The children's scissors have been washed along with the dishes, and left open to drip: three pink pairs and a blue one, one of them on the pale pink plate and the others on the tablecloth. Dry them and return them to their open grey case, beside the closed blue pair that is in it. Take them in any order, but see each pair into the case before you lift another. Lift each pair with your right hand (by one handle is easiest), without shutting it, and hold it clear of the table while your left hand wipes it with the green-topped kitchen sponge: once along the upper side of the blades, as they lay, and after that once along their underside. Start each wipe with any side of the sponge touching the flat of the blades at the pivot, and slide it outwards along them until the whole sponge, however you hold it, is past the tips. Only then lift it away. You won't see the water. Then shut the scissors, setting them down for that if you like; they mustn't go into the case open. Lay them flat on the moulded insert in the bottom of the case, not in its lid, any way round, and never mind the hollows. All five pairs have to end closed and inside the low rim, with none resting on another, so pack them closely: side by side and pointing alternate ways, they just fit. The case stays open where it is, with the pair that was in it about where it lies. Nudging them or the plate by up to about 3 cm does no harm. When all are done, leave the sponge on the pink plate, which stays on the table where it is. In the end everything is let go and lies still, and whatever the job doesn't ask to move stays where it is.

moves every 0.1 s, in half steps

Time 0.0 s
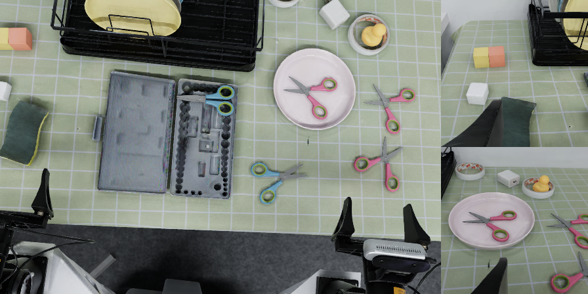C579 R581671255512536593599492490100 L429670269507535594600502492100

R500498500496500500460 L500504500494500501500
R500496502492500501460 L500508502488500501500
R503494506478502502461 L501518506472500503500
R503488510468502503481 L499522510460500504500
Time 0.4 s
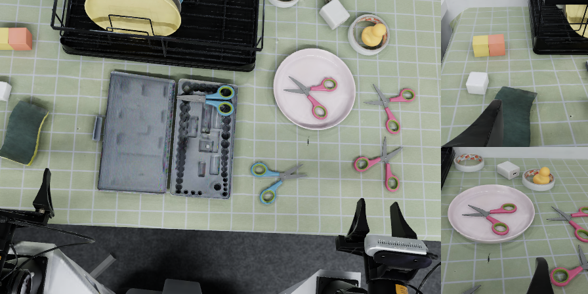C579 R582671255512543590599492490050 L429673270506543590600502492100

R504488522458500502493 L495528513451500509500
R503490530450496501500 L492534517447500513500
R482498542445474487500 L486540519447504517500
R463506550441452474500 L480542522448510521500
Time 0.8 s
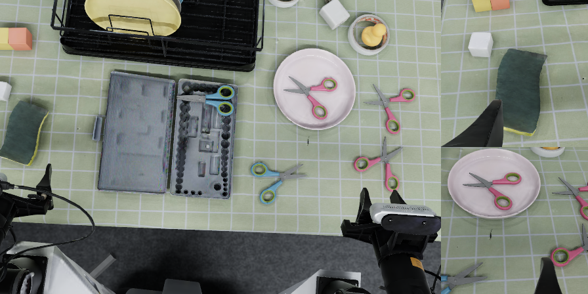C579 R580670260507566574599490499047 L427679272501568573599509491100

R439518556442426461500 L476544526449516517500
R427528559443412453500 L479546530451520511500
R415540558447400453500 L479548534456520502500
R407550555447396455500 L477552536462520498500
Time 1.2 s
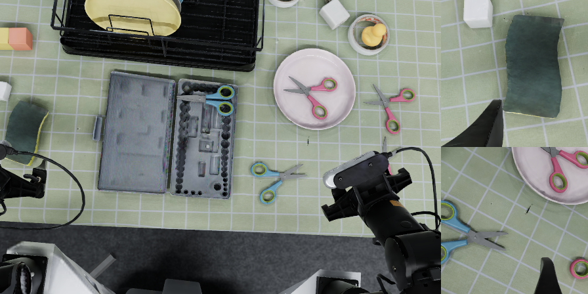C579 R568675270495587549582475551047 L423688277501586551597511479100

R400564546450392459500 L477548532469518493500
R391576539450390461500 L479544530475516490500
R392586523455394466500 L486532521483512492500
R397588512457400470500 L491522515489508493500
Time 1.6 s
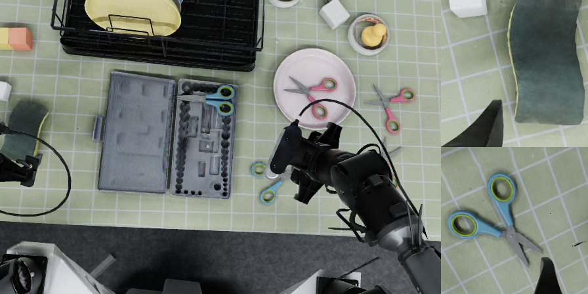C579 R551688276495598519531484594047 L419695281508592538595504470100

R414580500464416477500 L499512508495504494500
R429570495468430483500 L503506506497502494500
R451550493479452488500 L504502504
R467534491485466491500 L506500503
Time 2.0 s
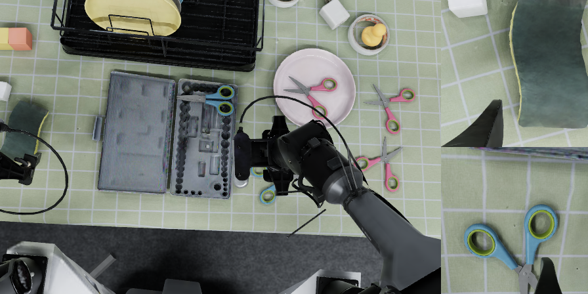C579 R540699277501600503494497600047 L418696282509592537595503469100

R483518494491482495500 L504500504
R494508497494490499500 L504500504
R498502498496496498500 L504500502
hold
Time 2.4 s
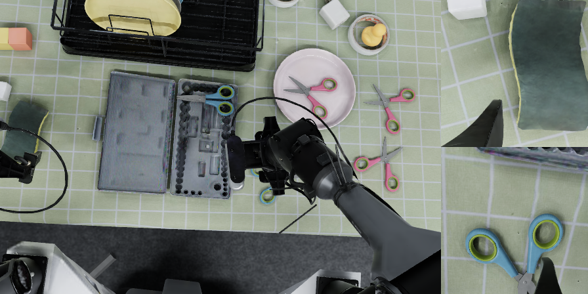C579 R539700276502600501488499599047 L418696282510592537595502469100

hold
hold
hold
hold
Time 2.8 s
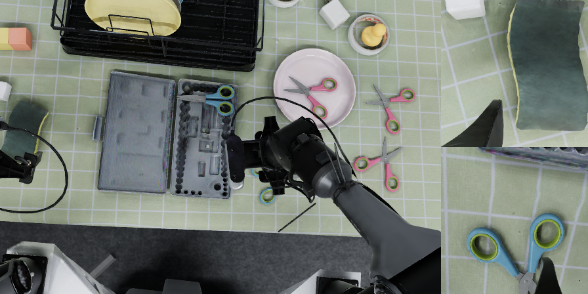C579 R539701276502600500488501599047 L419696282510592537595502469100

hold
hold
R501516490 L496520500
R502530482 L492538501498500502500
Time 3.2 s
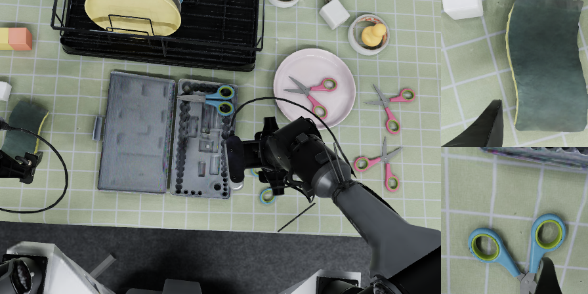C579 R539701275503600499488501599047 L419697282511593536595501468100

R503552474 L490560501
R503568472 L486574499498496504500
R502566482 L488572497
R501556492 L489566495
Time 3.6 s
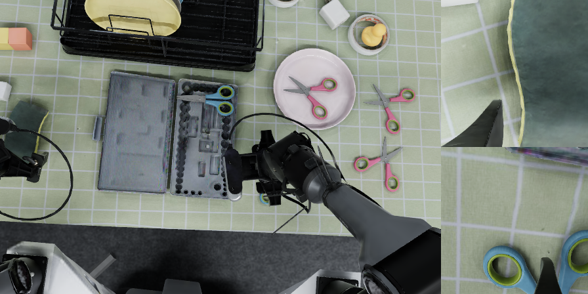C579 R539711271503600498487503599047 L418708283511593536595501469100

R502540500 L491550495
R502530502 L495538492
R502518500 L497522490
R504510498 L499512488
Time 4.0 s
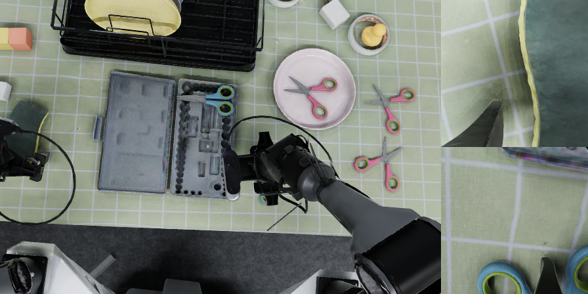C579 R539714271502600498488502599047 L416713284509592537595503470100

R504510498 L501508488
R504510498 L503506486
R504510498 L501506486
R504510498 L501506486
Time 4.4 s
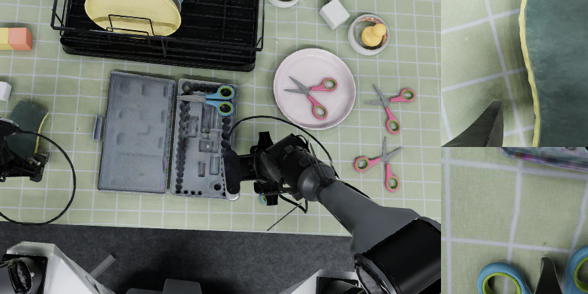C579 R539714271502600498488502599047 L416713284509593537595503470100

R504510498 L501504488
R504510498 L501502492
R504510498 L502502496
R504510498
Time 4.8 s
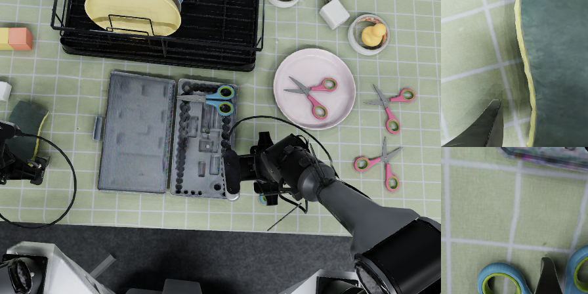C579 R539714271502600498488502599046 L416714282509593536595502470100

R504508498
R504508498
R504504498 L500500502500500498460
R504500498 L500500502500500498460
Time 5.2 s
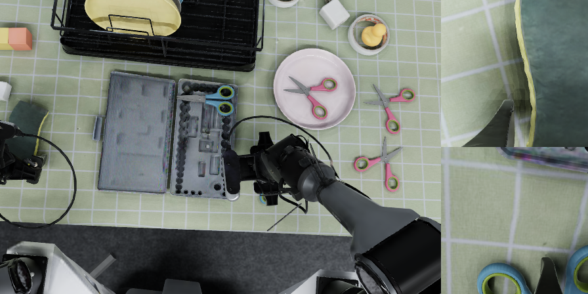C579 R539714271502600498488502599046 L417714282509593535595502470076

R506500497500500500460 L500498502500500500460
R504500498500500500460 L502498502500500500460
R506500497500500500468 L500498502500500500460
R504500498500502500470 L498498502500500500460
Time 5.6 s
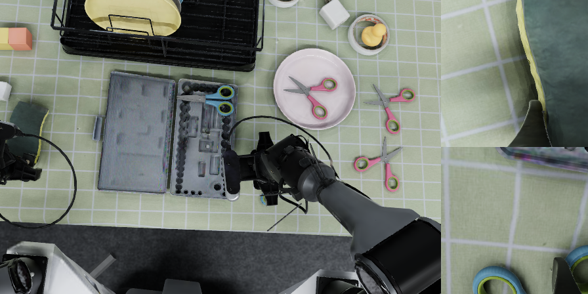C579 R539714272502600499488502599030 L417714282509593535596502470053

R504500498500502500470 L498498502500500500460
R504500498500500500470 L498498504502500500460
R504484498 L498498504
R504470498
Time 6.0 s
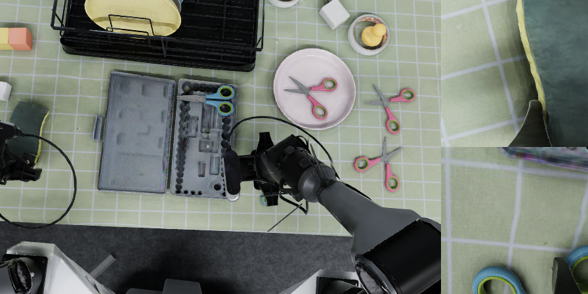C579 R539714271502600499488501599030 L417714282509593535595502470053

R504454498500528500490
R506444497498556500490
R504450500496580502490
R502458504496590504490
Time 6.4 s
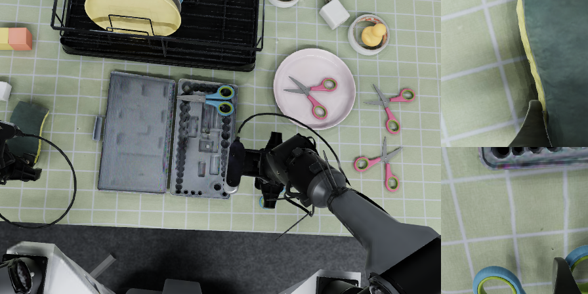C579 R540707270502600497516503599030 L417714282509593535595502470053

R503466506496594504490
R503468506496596504490
R501470506496596504490 L502490500
R500470504496598502490 L502480500
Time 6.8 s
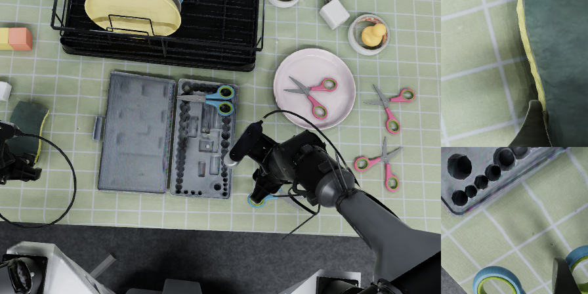C579 R540704270498600494563505577030 L417713282509593535595502470053

R500472504496598502490 L504454502500502500490
R501476506496566502490 L502458502
R501478506496566502490 L504442498
R501476506496572502490 L543430486496520498490
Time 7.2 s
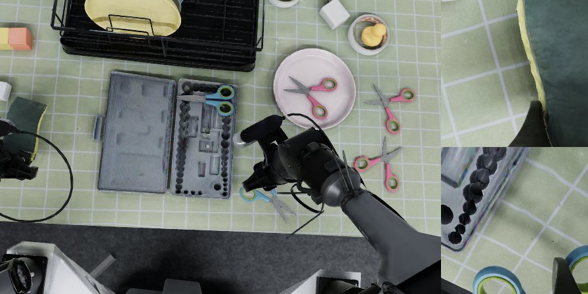C579 R541702269496600493589507545030 L418705283511593536595501468053

R501474506496590502490 L580418474492534497490
R501474506496594502490 L615426461488554497490
R501474506494596503490 L632436453485560495490
R503474506494596501490 L640442452486562499490
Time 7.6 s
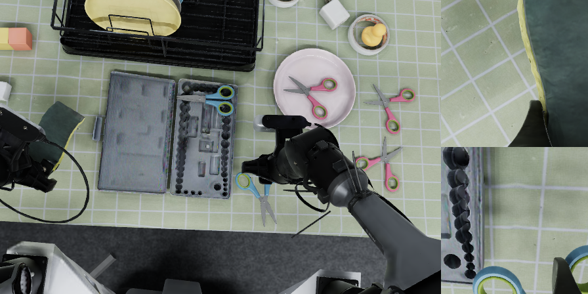C579 R542700269492599492600507496030 L437694277523594525581496441053

R503476506494596501490 L642444454488560501490
R503476506494596501490 L641446458491556507490
R503476506492596501490 L641448458491556511490
R502478504492596501490 L643452460495552515490
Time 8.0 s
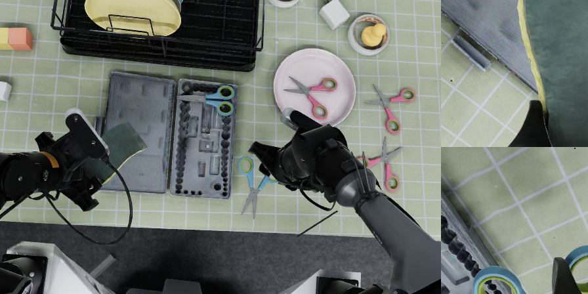C579 R542698269490599493584505446030 L462684270526596510555493417053

R502478504490596499490 L643460460498550516490
R502480504490594499490 L643468462500546518490
R502480504490592499490 L643470466504544518490
R500480504492580499490 L639482486506536516490
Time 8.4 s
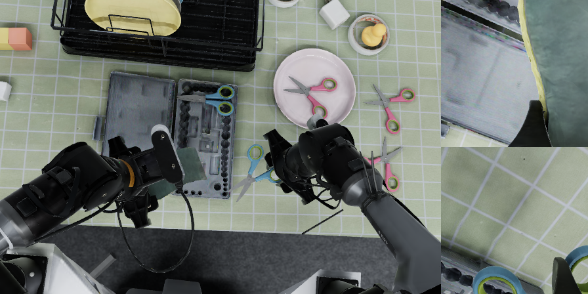C579 R543697269488599493552500414030 L483679264519598502532496405053

R500480504494570501490 L633494507507528513490
R500482504496550500490 L610510532505514510490
R501484506498536500490 L589518544504506504490
R500488504498520500490 L558518541
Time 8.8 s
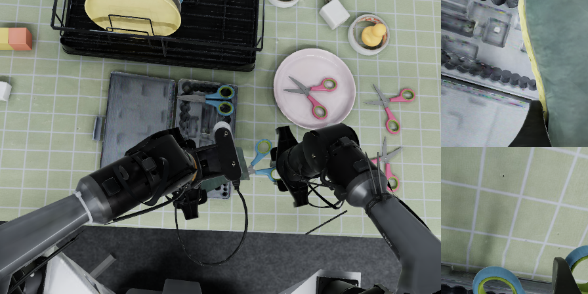C579 R544696270487599494523497403030 L503680267513599501521499402053

R498488504500510502490 L541514530
R498490504 L522506518
R498490504 L513502511
R498490504 L507500507
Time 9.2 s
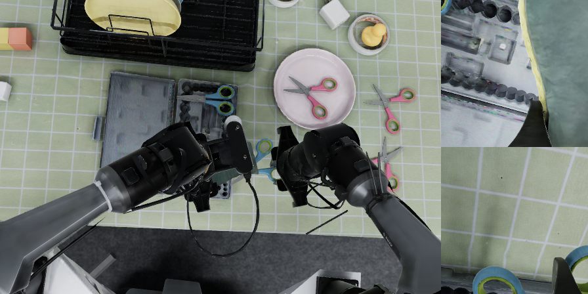C579 R544696270487599494519497402030 L507682270513599501521499402053

R500490504 L505500508
R500490502 L505500506
R500494502 L505500506
R498496502 L505500506
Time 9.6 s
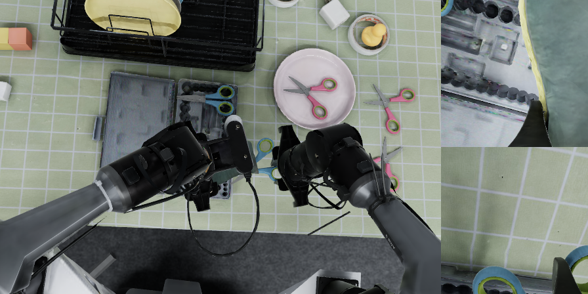C579 R544695270486599495519498402030 L507682270513599502520499402053

L504500504
L504500502
L504500502
L504498502
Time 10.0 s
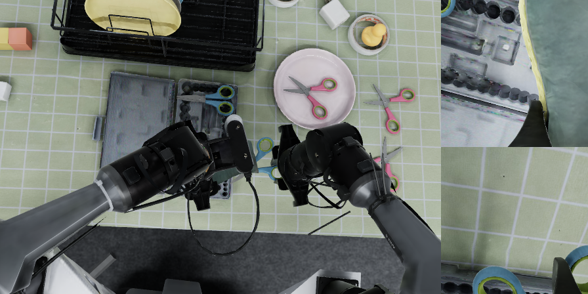C579 R544694270486599495519498402030 L507682271513599502520500402053

hold
hold
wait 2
L501508490
L504516482498502500490
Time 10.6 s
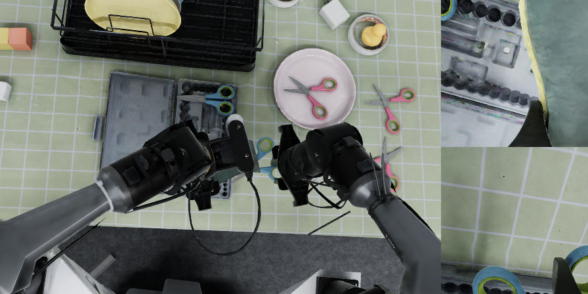C579 R544694270486599495518498402030 L508682271514599503520500402053

L500524482
L494532484
L493532489
L493528493
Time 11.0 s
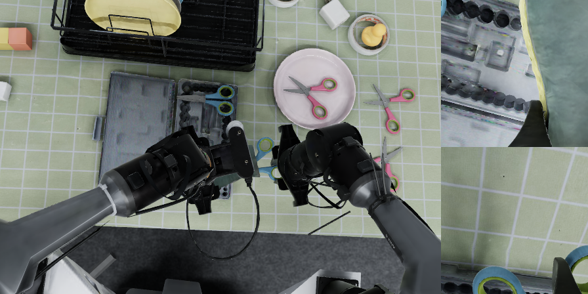C579 R544694270486599495518498402030 L508685269514599503520500402053

L493520493
L493512493
L493510493
L493508493
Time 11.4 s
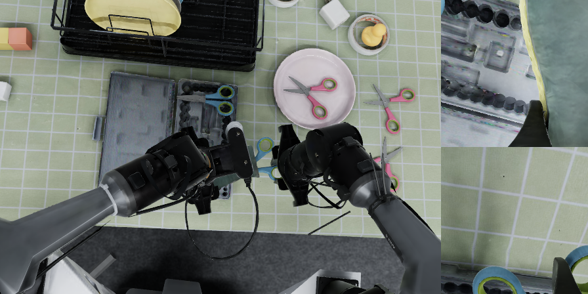C579 R544694270486599495518498402030 L508687269514599503520500402053

L493508493
L493508493
L495506492
L495504494
L496504496
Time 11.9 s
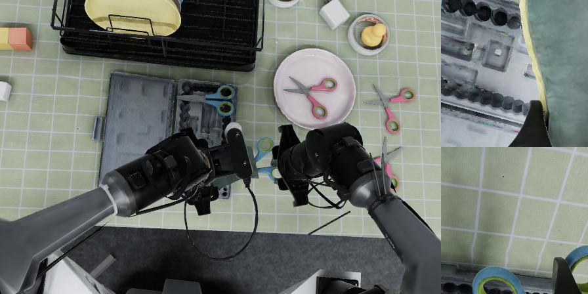C579 R544694270486599495518497402030 L508687269514599503520500402053

L496502496
L496502498
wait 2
L493502495
L489502491
L480500484
L474498476
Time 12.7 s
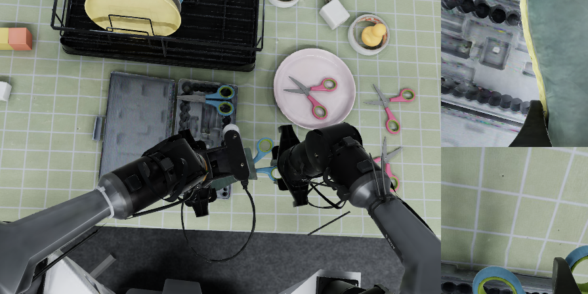C579 R544694270486599495519497402030 L507688268515599503520500402053

L467496471
L467496469
L467496469
L467494471
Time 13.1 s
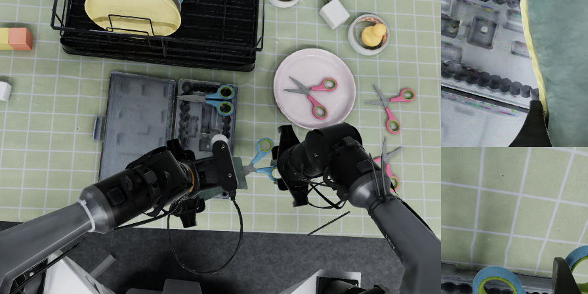C579 R544694270486599495519497402030 L502687263515599503520500402053

L467494471
L469494469
L467494471
L465492475
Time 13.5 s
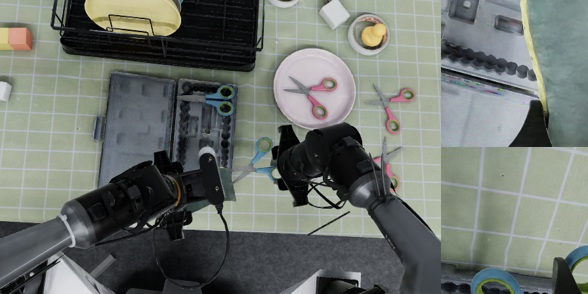C579 R544694270486599495519497402030 L496687258513599501519499402053

L458492478
L452490481504498496490
L465522487508498481490
L480556496513498469490
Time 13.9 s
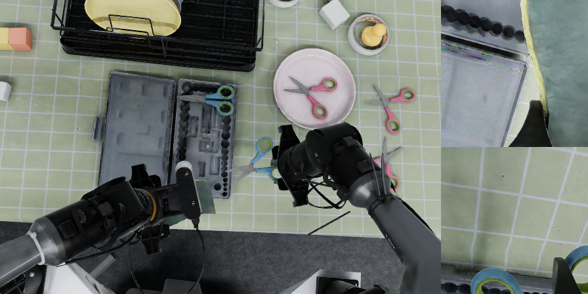C579 R544694270486599495519497402030 L487690253514599501519498402053

L524562524515498464490
L561548550515498468490
L593524571512498477490
L604516578507498487490
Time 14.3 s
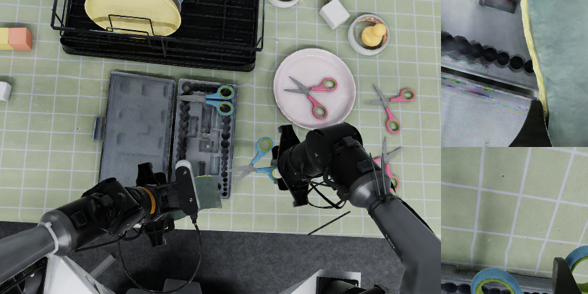C579 R544694270486599495519497402030 L494700257526596504518499402053

L596498573505498491490
L581488567505498491490
L551476545505498493490
L529468527
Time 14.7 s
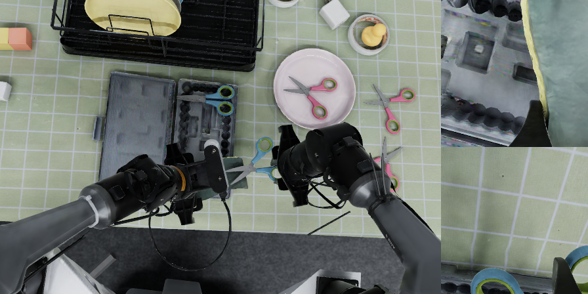C579 R544694270486599495519497402030 L505700265529596506519500402053

L516466517
L511466515
L511470515
L512474517504496496490
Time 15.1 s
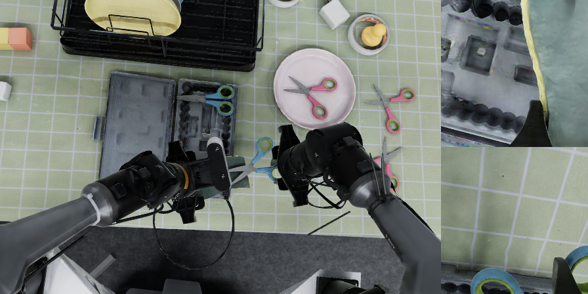C579 R544694270486599495519497402030 L505698266527596505518500402053

L512476517504496496490
L510478515505498493490
L510478515505498493490
L510480515505498493490
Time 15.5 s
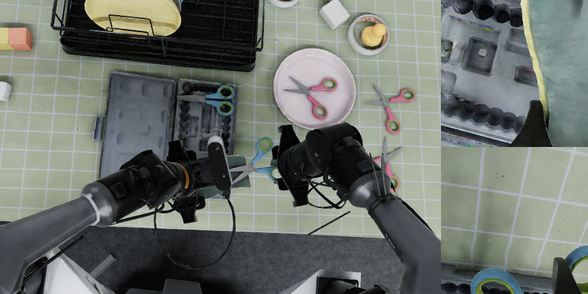C579 R544694270486599495519497402030 L506697266528596505518500402053

L509482513504498496490
L509488509
L507490507
L505494506
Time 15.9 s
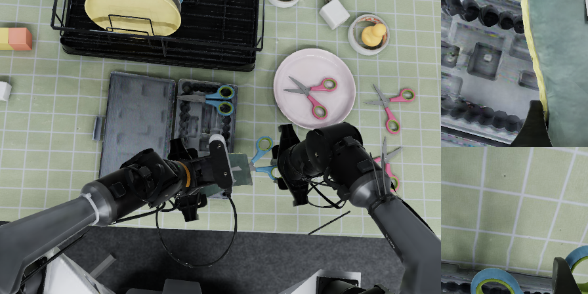C579 R544694270486599495518498402030 L506696267528596506519500402053

L504496504
L502496504
L502496502
L502496502
L502498502
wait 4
L498496498
L495494494
L487492487
L478492480
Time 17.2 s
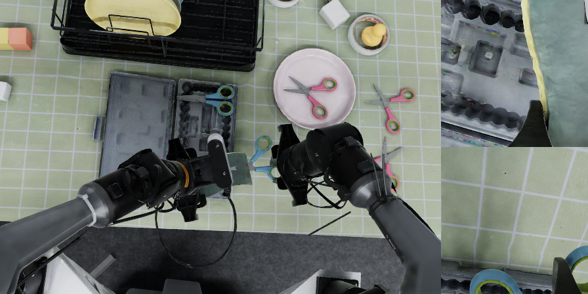C579 R543694270485599495518498402030 L506695266529596506520500402053

L471492475
R504502498 L471492473
R504502498 L471494473
R504502498 L473494470
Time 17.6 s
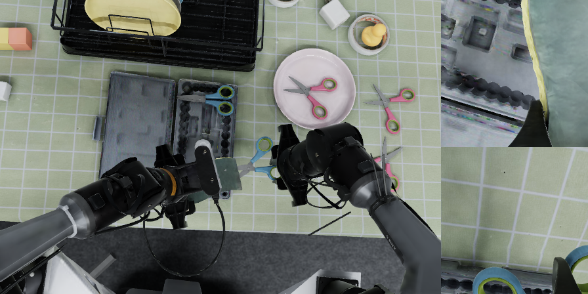C579 R543694270485599495518498402030 L500694263528596506522500402053

R504502500 L475494468
L475496468
L473496468
L471496469
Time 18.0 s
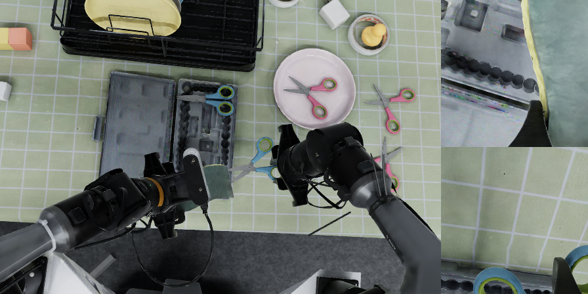C579 R543694270486599495518498402030 L497691260530595507522501402053

L463498467
L448504465
L424510465499506506490
L409512469497506508490
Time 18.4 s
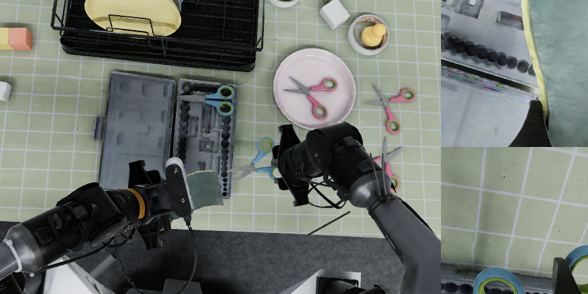C579 R544694270486599495519498402030 L490688256533594510522503402053

R500502500500496500490 L391518496497508508490
R502504500500490500490 L383526519495510509490
R508508503504472500490 L381530534493514509490
R515512505508456499490 L383528535493516507490
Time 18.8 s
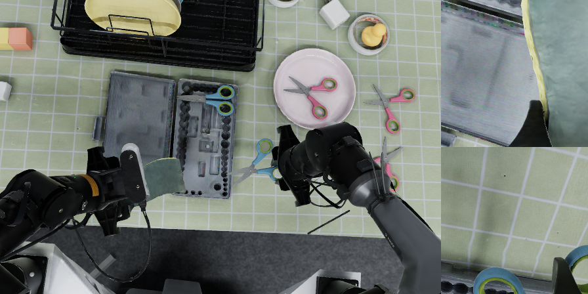C579 R544695270487599494526498404030 L472689264532594511521504402053

R523518508510436497490 L389526533492516505490
R527522511514424497490 L394526528490518503490
R527524513514416497490 L413526518488516503490
R529524513514414497490 L429526511486516501490
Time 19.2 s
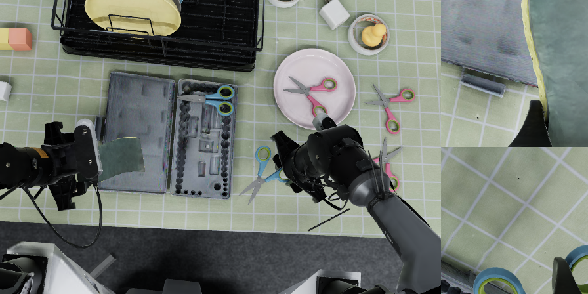C579 R549699270491599494562501422030 L455690273531594512517506402053

R529524513512414497490 L456522500488512499490
R529524513512414497490 L471520493488512499490
R528524515510414495490 L489518485488510499490
R528524515510412495490 L500516480486508497490
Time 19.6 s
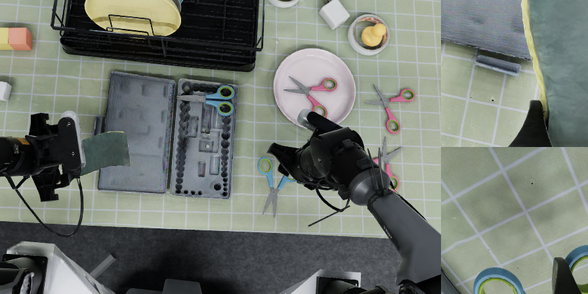C579 R553702270494600494588502453030 L450690276531594511515507401053

R528524515510412495490 L504516476486506497490
R530524515508412495490 L506516475486506497490
R523540514508428497490 L506516475488506497490
R517554512506442497490 L506516475488506497490
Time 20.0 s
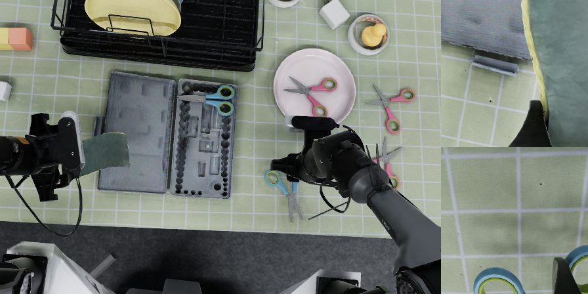C579 R558708271499600495600501502030 L450691275532594509513505401053

R509550511506464499490 L504512480490504499490
R503534512506482499490 L502510484492502499490
R499516510506492499490 L501508488
R499506510 L501506492
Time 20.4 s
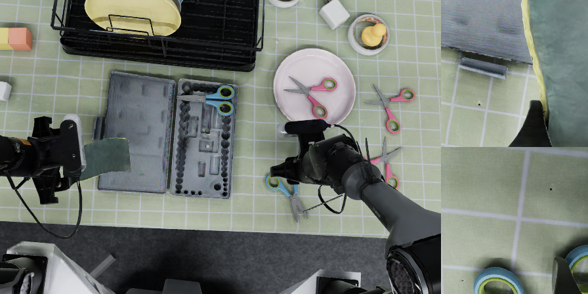C579 R559714271500600496599500512030 L450692274532594505512501401053

R499502508504498502514 L502502496
R497500506502498502514
R497500506502498502511
R497500506
